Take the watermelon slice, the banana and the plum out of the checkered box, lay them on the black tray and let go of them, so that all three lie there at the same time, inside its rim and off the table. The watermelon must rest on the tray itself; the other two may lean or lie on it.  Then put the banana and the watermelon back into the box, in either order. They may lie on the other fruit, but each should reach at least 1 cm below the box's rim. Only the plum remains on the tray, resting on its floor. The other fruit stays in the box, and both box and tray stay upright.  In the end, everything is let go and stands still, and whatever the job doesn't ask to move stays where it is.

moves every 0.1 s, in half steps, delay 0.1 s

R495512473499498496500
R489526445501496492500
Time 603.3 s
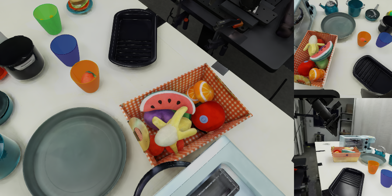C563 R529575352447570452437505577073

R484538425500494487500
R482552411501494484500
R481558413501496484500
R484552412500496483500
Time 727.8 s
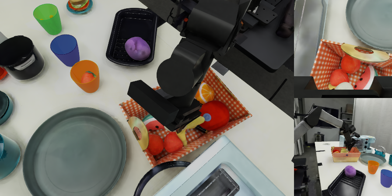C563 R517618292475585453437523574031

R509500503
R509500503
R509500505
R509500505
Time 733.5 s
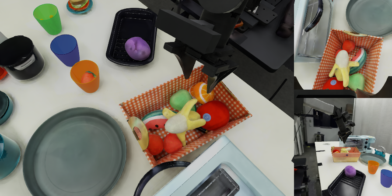C563 R528595307475584452436522573054

hold
hold
hold
hold
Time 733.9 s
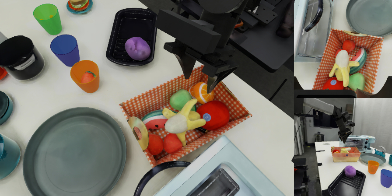C563 R528595307475584452436522573054

hold
hold
hold
hold
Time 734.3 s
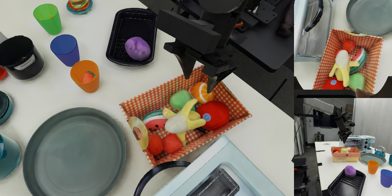C563 R528595307475584452436522573054

done
